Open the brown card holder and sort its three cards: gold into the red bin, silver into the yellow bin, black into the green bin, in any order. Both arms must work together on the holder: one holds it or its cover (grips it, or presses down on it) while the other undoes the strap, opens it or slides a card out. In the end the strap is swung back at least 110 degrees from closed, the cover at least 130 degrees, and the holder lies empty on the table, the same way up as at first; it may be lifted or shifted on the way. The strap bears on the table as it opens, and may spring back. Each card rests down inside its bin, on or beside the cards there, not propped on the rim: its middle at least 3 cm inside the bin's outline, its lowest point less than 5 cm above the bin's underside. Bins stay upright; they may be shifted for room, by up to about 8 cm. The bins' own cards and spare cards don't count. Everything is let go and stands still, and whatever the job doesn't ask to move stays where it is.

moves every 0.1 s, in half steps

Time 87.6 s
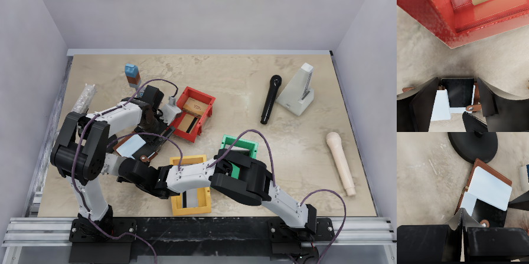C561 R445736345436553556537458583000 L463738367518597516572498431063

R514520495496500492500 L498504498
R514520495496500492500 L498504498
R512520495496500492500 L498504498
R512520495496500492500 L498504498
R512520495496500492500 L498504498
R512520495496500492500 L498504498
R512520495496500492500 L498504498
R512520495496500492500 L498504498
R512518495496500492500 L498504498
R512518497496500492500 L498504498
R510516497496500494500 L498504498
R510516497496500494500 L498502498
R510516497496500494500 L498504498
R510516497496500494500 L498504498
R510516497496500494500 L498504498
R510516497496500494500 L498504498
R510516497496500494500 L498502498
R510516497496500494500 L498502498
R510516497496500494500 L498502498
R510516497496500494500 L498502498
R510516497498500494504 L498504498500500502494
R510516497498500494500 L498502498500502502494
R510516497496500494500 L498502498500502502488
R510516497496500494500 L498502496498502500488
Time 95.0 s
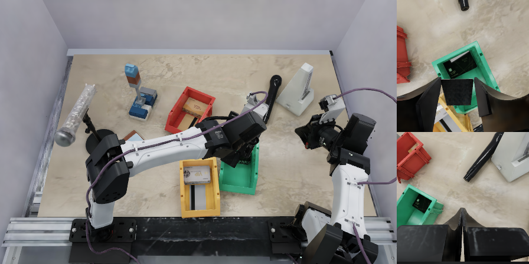C561 R582697362459542581591520536000 L537702352539571559584499446053

R508386544553492475500 L509488528512490495500
R508408536547494478500 L509490526510490495500
R508436530535496484500 L507492522510492497500
R511460525525498487500 L505496516506494498500
R511472521516502491500 L501498510
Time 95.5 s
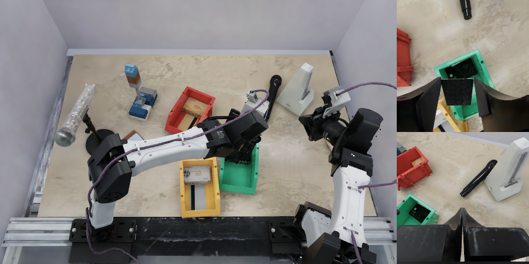C561 R582686366458530586591506542000 L539701355538567564586500449053

R511482517512502493500 L500500504
R509488513508502496500
R508494508
R504498504
L498502498
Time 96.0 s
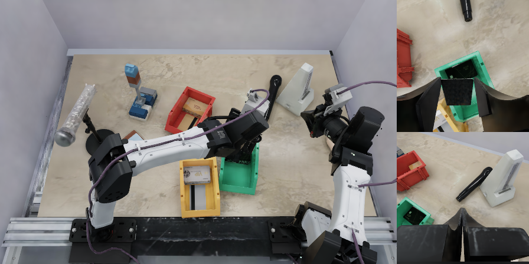C561 R583684368459527587591502542000 L539700356538566565586500450053

L498502498
R502504498 L498502498
R502504498 L498502498
R502504498 L498502498
R502504498 L498502498
R502504498 L498502496
R502504498 L498502496
R500504498
R500504498
R500504498 L512518501492484504500
R500504498 L524536503486468507500
R498504498 L522564505486470507500
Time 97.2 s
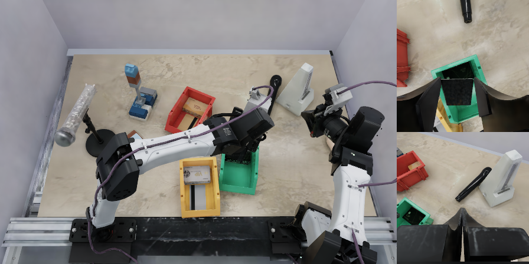C561 R583684368459526587591501542000 L541701357535568565589498454053

R498504498 L502592498489478509500
R498504498 L480606491493488510500
L484600495500492506500
L498582502504494500500
L506564506506494498500
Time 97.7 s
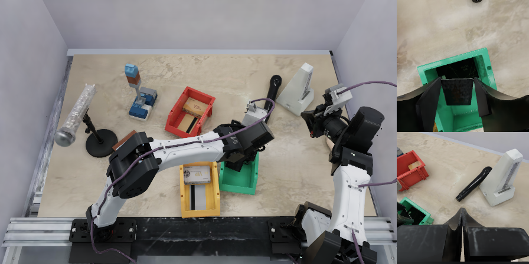C561 R583684368459527587591502542000 L541719355526574562592500461053

L508538506506496498500
L506518506506496498500
L502510504506496498500
L498510502
L496512502
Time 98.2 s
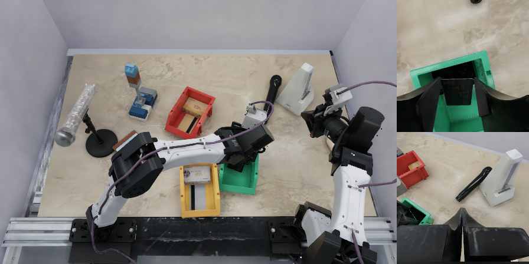C561 R583684368459527587591502542000 L542721356527572564592498462053

L494512500
L496510500
L498508500
L498504500
L498504500
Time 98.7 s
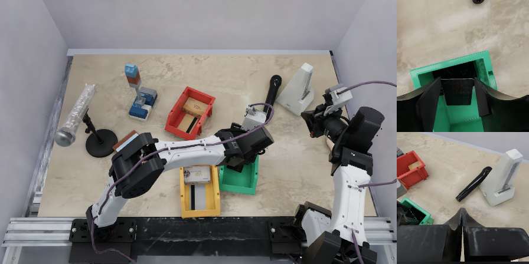C561 R583684368459527587591502542000 L542722356526571565593500463053

L498504500
hold
hold
hold
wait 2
L500500500500502500514
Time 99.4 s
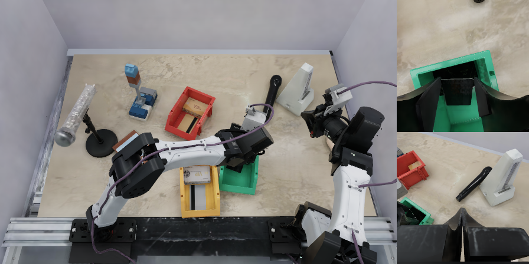C561 R583684368459527587591502542000 L542722356526571565593500463053

L500500500500502500512
L500500500500502500510
hold
hold
hold
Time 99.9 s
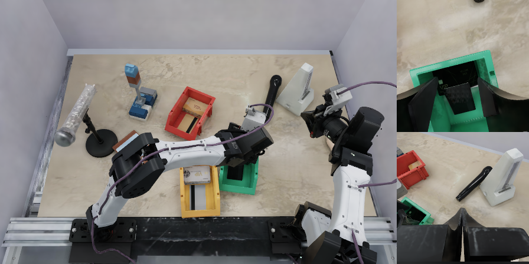C561 R583684368459527587591502542000 L542723356526571565593500463065

L500482500
L502466500
L500436500
L502404500
L494384502498502498500
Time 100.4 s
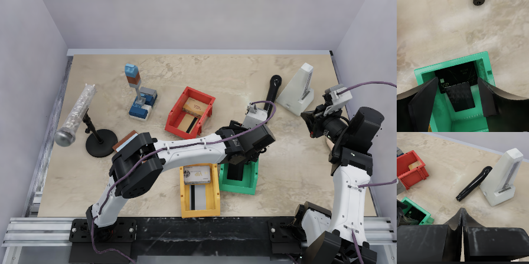C561 R583684368459527587591502542000 L542718357525571565593501463065

L478380499496504498500
L418406496486510501500
L370426493478518503500
L332440499472522501500
L320452501468524500500
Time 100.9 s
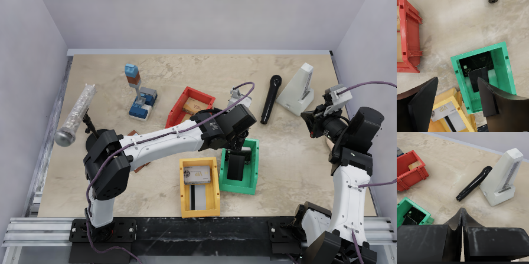C561 R583684368459527587591502542000 L524706358527577558592498460065

L332470493468530500500
L345488484466536500500
L347508476464538500500
L349518474462540500500
L355528472464540498500
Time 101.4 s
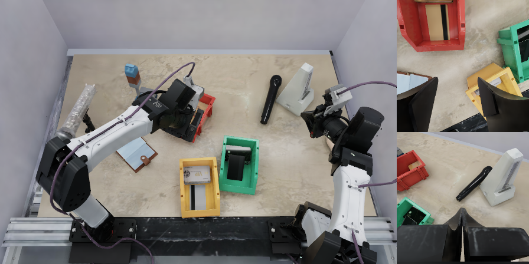C561 R583684368459527587591502542000 L490706361529587539588491453065

L365536471464542496500
L378550468464542496500
L386558468464544494500
L393564468464544492500
L395576471462542492500
